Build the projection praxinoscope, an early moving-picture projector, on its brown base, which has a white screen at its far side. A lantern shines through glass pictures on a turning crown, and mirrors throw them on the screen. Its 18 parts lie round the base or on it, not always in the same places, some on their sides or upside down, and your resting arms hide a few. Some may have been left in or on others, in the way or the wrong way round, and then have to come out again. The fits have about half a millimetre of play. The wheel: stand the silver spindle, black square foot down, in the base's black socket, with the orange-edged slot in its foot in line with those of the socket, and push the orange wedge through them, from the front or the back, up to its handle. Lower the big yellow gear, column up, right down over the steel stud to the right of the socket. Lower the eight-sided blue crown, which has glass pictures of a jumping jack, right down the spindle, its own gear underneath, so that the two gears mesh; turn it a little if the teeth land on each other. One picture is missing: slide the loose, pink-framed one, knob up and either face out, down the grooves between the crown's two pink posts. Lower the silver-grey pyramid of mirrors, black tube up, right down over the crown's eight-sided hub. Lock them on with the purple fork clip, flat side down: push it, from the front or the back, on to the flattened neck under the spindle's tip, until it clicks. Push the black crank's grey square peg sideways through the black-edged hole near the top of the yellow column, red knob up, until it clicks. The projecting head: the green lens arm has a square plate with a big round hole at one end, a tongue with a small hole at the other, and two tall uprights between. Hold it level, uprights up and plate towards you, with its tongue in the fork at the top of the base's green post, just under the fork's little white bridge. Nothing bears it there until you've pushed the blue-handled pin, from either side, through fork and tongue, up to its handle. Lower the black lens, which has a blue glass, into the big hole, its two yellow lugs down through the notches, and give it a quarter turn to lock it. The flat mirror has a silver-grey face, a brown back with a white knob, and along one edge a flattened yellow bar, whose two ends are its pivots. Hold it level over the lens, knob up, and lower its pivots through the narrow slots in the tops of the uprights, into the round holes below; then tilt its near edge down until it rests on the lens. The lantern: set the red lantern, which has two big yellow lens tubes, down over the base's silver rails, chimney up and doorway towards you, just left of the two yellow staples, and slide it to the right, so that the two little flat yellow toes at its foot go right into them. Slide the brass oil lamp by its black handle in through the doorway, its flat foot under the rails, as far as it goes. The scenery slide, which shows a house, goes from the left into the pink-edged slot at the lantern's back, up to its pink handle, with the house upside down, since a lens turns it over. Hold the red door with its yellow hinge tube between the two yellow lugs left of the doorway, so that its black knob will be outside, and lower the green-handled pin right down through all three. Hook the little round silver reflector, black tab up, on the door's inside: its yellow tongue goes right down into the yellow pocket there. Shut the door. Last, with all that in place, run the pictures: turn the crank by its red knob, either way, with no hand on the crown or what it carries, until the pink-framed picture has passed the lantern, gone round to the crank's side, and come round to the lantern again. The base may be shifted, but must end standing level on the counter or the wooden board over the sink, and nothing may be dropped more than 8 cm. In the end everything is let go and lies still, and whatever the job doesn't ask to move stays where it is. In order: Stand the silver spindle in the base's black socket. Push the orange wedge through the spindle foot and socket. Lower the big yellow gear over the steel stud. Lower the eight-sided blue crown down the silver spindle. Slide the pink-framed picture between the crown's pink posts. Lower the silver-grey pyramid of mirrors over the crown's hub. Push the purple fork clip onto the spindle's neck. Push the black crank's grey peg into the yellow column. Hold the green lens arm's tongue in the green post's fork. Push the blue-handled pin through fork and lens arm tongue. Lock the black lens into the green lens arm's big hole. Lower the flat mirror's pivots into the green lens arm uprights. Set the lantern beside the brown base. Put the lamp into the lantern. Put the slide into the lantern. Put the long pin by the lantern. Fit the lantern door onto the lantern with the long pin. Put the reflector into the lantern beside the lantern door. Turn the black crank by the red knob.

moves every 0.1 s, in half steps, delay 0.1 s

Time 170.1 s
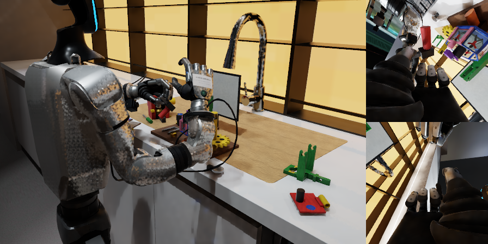C519 R494529449439478576462593496033e475570397 L483549456537536414583446514007e407542490

L498492500
L498492500
L498494498
L500496498
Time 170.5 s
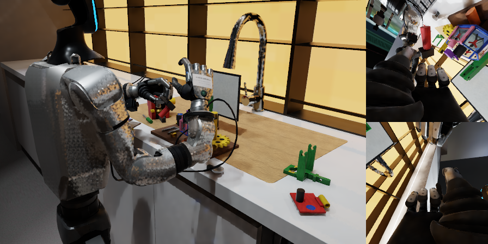C519 R494529449439478576462593496033e475570397 L483549456538535414583446514007e407542490

hold
L500492500484500499497
L502484500470498497497
L504480504458496497497
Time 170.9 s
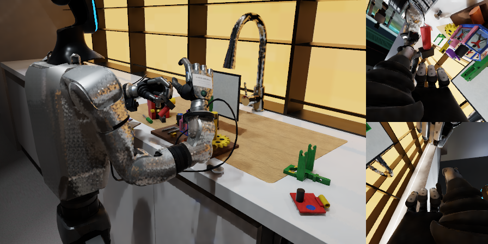C519 R494529449439478576462593496033e475570397 L483548456538530412582446517007e407543490

L504478506456494498497
L504480506456494498497
L502482506456496498497
L500482506456498496497
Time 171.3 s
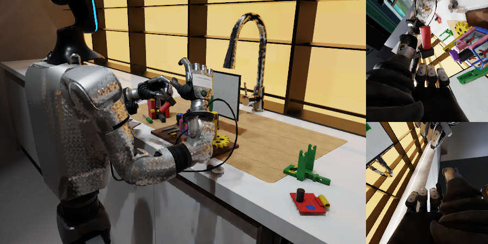C519 R494529449439478576462593496033e475570397 L484545457541505409581452534007e407547489

L500482510456498496497
L500482510456498496497
L498484510456498496497
L498486510456500496497
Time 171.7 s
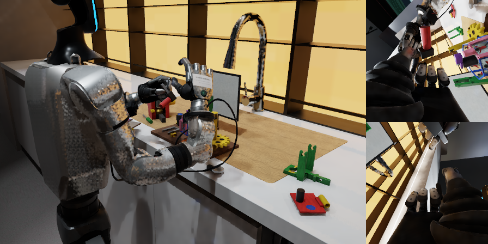C519 R494529449439478576462593496033e475570397 L484542458543479412579461548007e408551487

L498486510456500496497
L498486510456500496497
L496486510456502496497
L496484508456504494497
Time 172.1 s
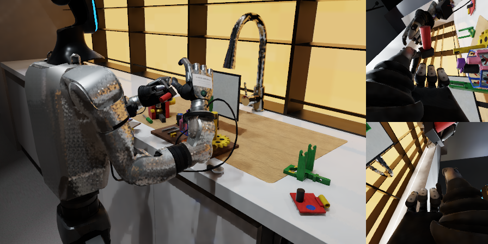C519 R494529449439478576462593496033e475570397 L484540461543455422577474558007e409556485

L496484508456504494497
L496484506458506493497
L498484504458506493497
L498482502456508494497e507528478
